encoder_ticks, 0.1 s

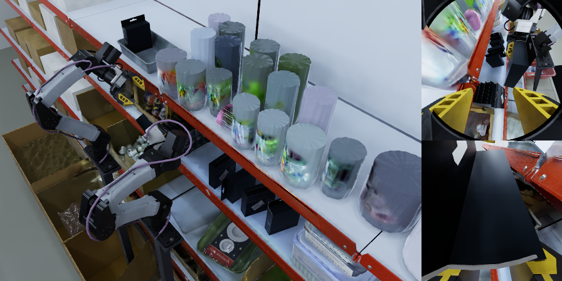R joints 10 29 31 -36 -56 -57, 142 -66 222, 30 90 -30, 88 -15 44, 30. L joints 2 48 72 -75 55 76, 155 99 337, 39 -81 -44, -87 -17 -46, 67. Camera -344 -961 1118, 47 58 -67, 77 -63 0
2167,2379,2404,1637,1405,1401,30,2070,2596,2871,1197,2676,2909,67

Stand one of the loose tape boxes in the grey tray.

2165,2376,2418,1639,1384,1398,0,1922,2600,2849,1167,2631,2970,68
